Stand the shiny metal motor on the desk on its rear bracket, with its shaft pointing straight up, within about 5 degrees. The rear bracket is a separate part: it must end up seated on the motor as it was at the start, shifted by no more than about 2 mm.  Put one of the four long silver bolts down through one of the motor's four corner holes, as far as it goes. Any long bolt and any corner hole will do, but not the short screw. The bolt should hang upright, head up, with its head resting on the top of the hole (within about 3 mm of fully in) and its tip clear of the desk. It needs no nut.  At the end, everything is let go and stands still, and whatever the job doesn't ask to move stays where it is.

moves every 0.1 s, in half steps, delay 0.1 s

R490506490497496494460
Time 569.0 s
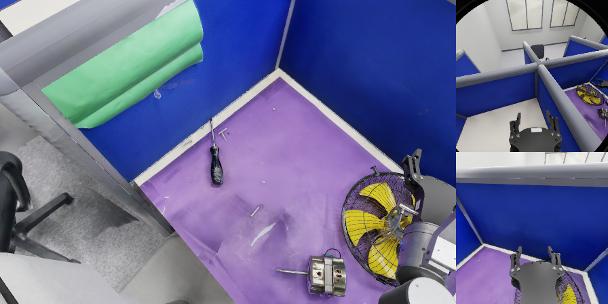C566 R594621298550525583586499449071e519649189 L455557385571557541548503413070e364555300

R479512481495492486460
R466524466489488477472
R453532456487486471491
R470526468489490483500
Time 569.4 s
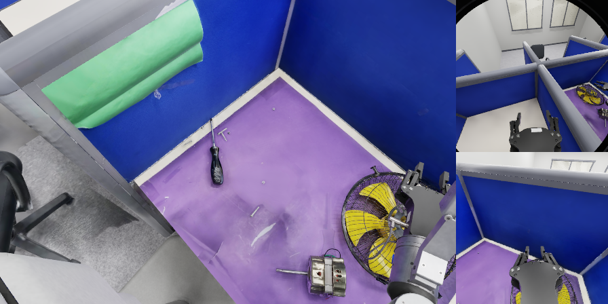C566 R589623294548522585588486454031e519649180 L455557385571557541548503413070e364555300

R468530469489490486500
R460526461489486474500
R471524469491490481500
R471528467489490483500
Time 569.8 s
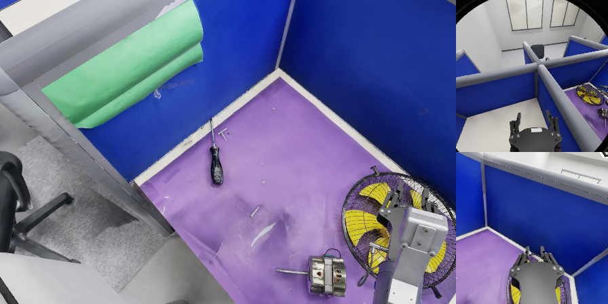C566 R582627287544520588588470463030e517646164 L455557385571557541548503413070e364555300

R459524459489486474500
R471526469491490484500
R470528468488490484500
R460526458488486473500
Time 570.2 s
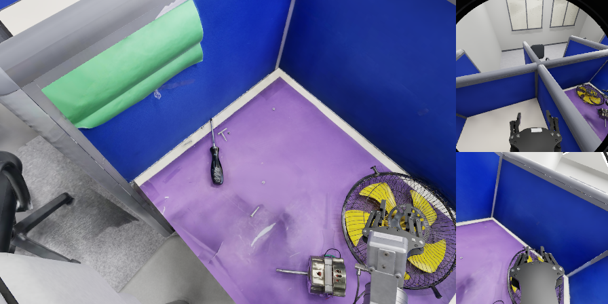C566 R575631281540519590585456472030e514641152 L455557385571557541548503413070e364555300

R470524471489490483500
R470530468489492486500
R459524459489486474500
R471526469491490484500
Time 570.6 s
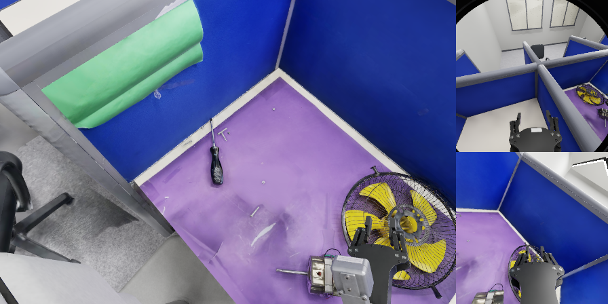C566 R568635275535519592579441482030e512634142 L455557385571557541548503413070e364555300

R471526467489490483500
R460524458488486473500
R471524469491492484500
R471526469491490484500
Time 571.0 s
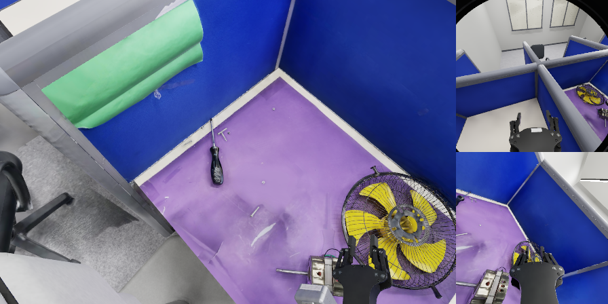C566 R562639268530520593570429493030e509625132 L455557385571557541548503413070e364555300

R459524459489486474500
R471524469491492484500
R468526469491490484500
R460524461488484473500
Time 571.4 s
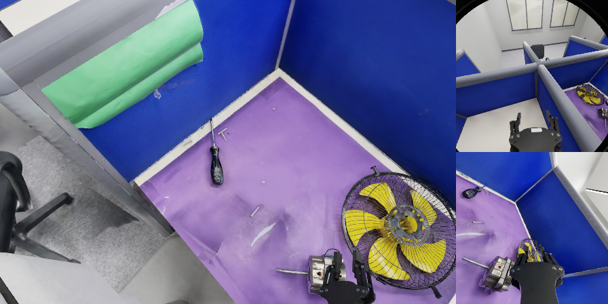C566 R555643262526521594559419502030e506618126 L455557385571557541548503413070e364555300

R471522469491490484500
R470522468492492486500
R457524460489486474500
R471522469491490484500
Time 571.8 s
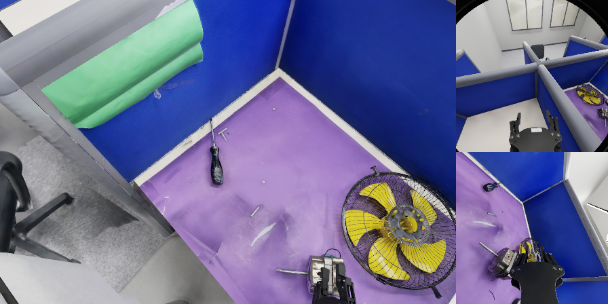C566 R548647255521523595544411512030e503610121 L455557385571557541548503413070e364555300

R477524472489492486500
R469530466487486474500
R470542465481484474500
R481548471478486477500
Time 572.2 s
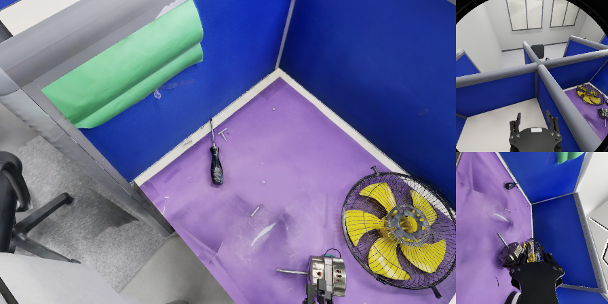C566 R542652249517528594528407523030e501603118 L455557385571557541548503413070e364555300

R491550481477486478500e507494499
R498548486477486481500e510504502
R502526493485492487500
R503520497489494488500
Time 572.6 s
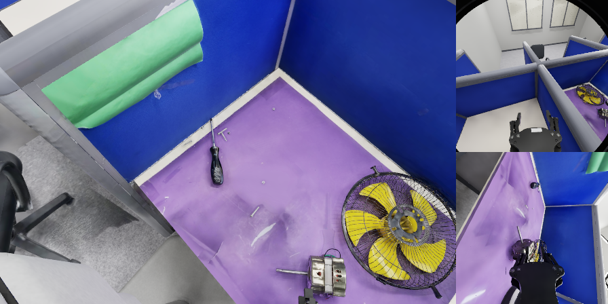C566 R540662245513542590510409541030e503601118 L455557385571557541548503413070e364555300

R503524497486492488500
R501524499488494490500
R501518499492494491500
R500516497492496494500
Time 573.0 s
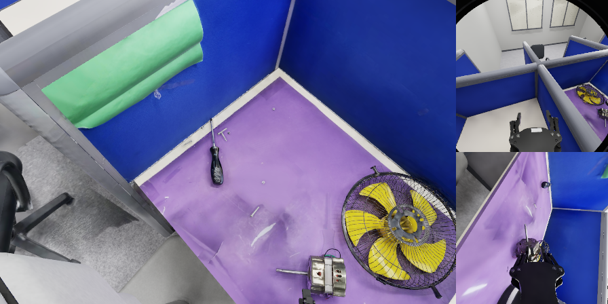C566 R540666244513547587502412548030e505602118 L455557385571557541548503413070e364555300

R501514499492496494500
R500512500495496494500
R500514500493496493500e503508503
R500514497493496496500
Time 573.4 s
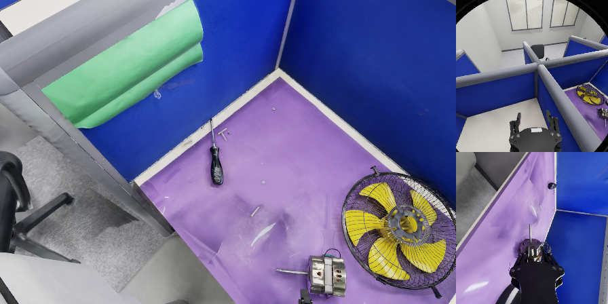C566 R540669244512552585497415552030e507602118 L455557385571557541548503413070e364555300

R500506500
R503502500
hold
hold
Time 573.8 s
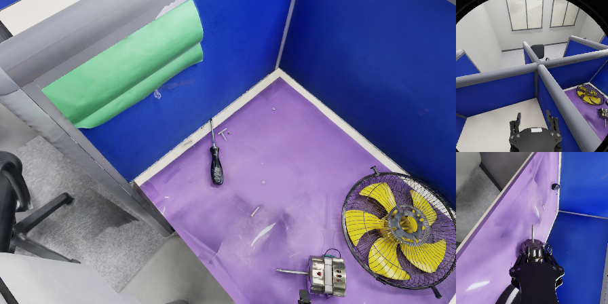C566 R540670244512553584495416554030e508604119 L455557385571557541548503413070e364555300

hold
R502514514
R502526528
R503528541
R504524543
R505518534
